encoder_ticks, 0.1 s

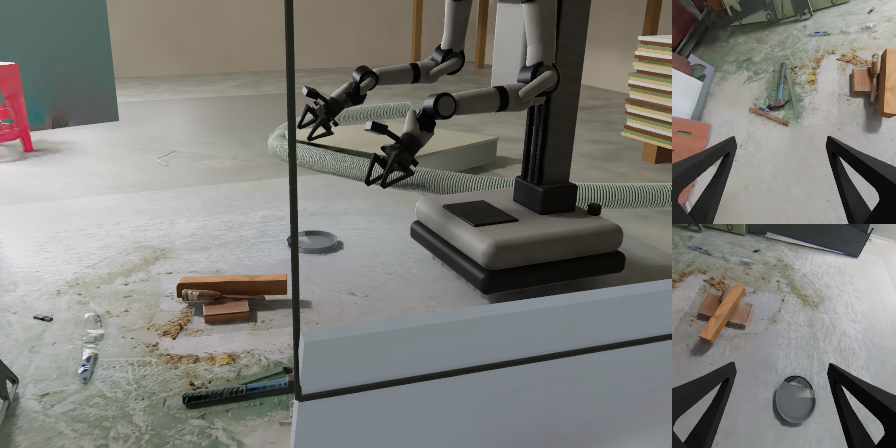R joints 6 15 -1 -98 1 39 0, 589 -273 437, 75 -11 -65, 3 -98 20, 89. L joints 6 13 1 -96 0 40 1, 589 288 432, 73 15 -66, 2 -98 -21, 89. Torso joints 320. Base. Camera 1188 1686 882, -31 -89 -34, -94 34 0
2118,2221,2038,931,2057,2495,2049,89,2111,2201,2060,954,2047,2502,2059,89,320,0,0,2048

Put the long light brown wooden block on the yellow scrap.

2118,2221,2038,931,2057,2495,2049,89,2111,2201,2060,953,2047,2502,2059,90,320,10,-1,2048
